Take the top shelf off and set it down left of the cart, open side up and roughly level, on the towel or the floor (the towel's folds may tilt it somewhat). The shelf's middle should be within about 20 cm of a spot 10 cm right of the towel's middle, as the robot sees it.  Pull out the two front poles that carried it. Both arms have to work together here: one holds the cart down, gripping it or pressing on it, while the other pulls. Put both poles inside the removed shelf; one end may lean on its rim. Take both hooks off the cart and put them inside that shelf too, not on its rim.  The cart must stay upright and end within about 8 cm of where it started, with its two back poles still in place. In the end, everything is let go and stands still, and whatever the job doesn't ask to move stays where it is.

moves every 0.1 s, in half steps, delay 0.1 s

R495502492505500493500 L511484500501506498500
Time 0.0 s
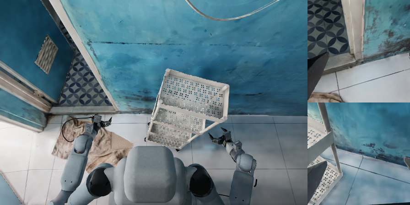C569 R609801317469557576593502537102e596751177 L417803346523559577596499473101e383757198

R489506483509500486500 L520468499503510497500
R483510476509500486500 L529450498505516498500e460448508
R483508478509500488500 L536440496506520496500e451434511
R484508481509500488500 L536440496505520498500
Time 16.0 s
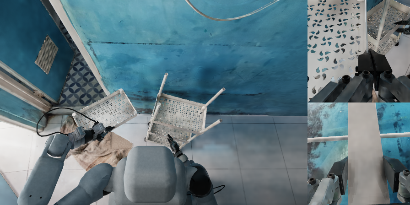C569 R527814309450501587509401506044e583759174 L448740306564565541553502415002e392664189

L494574493496498499499
L494574493
L492572493496498499499
L492572493
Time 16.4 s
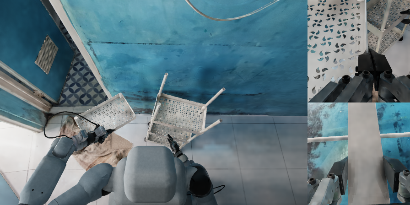C569 R527814309450501587509401506044e583759174 L445756306563566542554502416002e386665195

L492574493496496499499
L490574494
L490572494
L489574496498498499499
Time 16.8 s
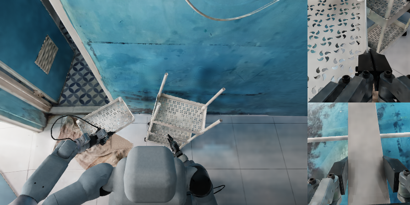C569 R527814309450501587509401506044e583759174 L443769305562566543555502417002e380666202

L490572494498496499499
L490572492
L488574493496498500499
L487574495e467524554
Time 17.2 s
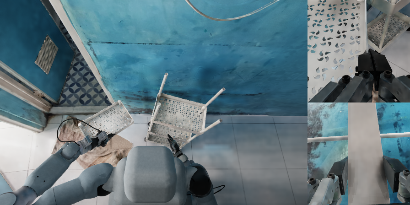C569 R527814309450501587509401506044e583759174 L440785305561566543557502418002e372672212

L490574494497496501499e469528554
L488576491
L488574491
L485574494
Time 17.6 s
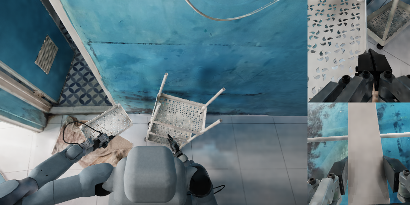C569 R527814309450501587509401506044e583759174 L438799305560567544558502419002e366679221

L485574494497496501499
L488574493
L488574491
L486574492
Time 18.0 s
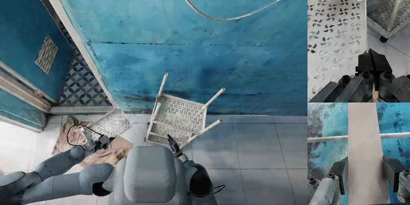C569 R527814309450501587509401506044e583759174 L435814305559567545559502419002e361689229

L485574494497498501499
L485574494
L486574492497496501499
L485574494
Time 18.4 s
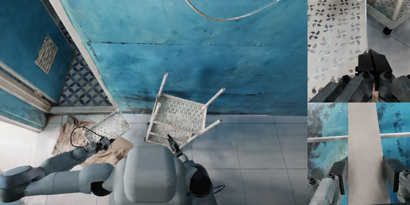C569 R527814309450501587509401506044e583759174 L432828305558568545560502420002e358699235

L488574493
L485576494499498502499
L484576492
L486574491
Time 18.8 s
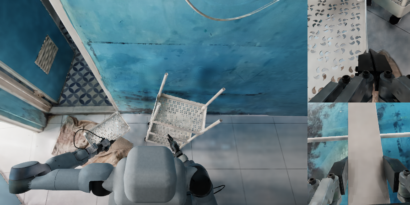C569 R527814309450501587509401506044e583759174 L430841305557568546562502421002e357709241

L484576492497498501499
L483576494
L486576492497498503499
L485576494
